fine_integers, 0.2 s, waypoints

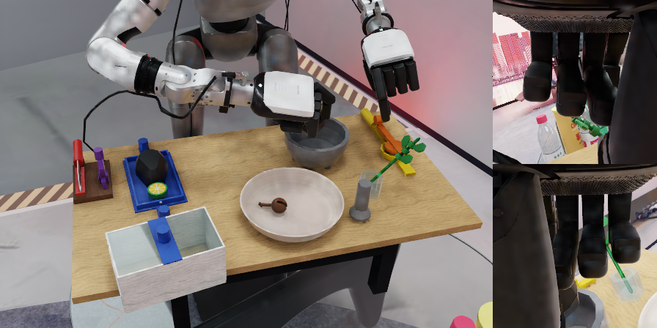R 135 84 292, -38 45 -81, 37 87 31, 46, tips 6 78 205, -10 178 199, -14 78 131, -32 79 122, -51 87 115. L 170 235 302, 25 -24 -94, -81 48 -34, 28, tips -57 -96 195, -71 -170 185, -50 -79 119, -66 -78 108, -83 -83 96. Camera 949 -281 874, -76 22 -62, 28 96 0
13490,8404,29212,-4083,-25816,-5528,4642,585,7833,20487,-1000,17821,19904,-1426,7826,13077,-3172,7944,12181,-5148,8713,11528,16995,23492,30159,-14717,26123,-5128,2834,-5663,-9621,19530,-7053,-17016,18537,-4969,-7930,11906,-6558,-7845,10805,-8319,-8319,9568

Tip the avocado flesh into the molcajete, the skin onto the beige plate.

13488,10235,30201,-3495,-27758,-7159,3406,594,7772,20461,-999,17815,19904,-1425,7825,13073,-3172,7943,12179,-5148,8713,11527,16997,23483,30157,-14722,26122,-5134,3440,-5665,-9626,19531,-7049,-16970,18537,-4967,-7929,11903,-6556,-7844,10802,-8318,-8319,9566
